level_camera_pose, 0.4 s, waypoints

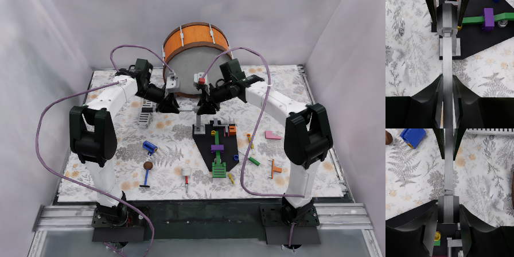R 10 695 504, -86 51 1, 2 0 100, 28. L -76 699 505, 85 52 -3, -2 -2 -100, 12. Camera 853, -2 86 51, 100 2 0
R502674376414551501502500600028 L481675376585552497498498400012

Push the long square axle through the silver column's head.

R502674376413550501501500600000 L481675376586552497499497400000
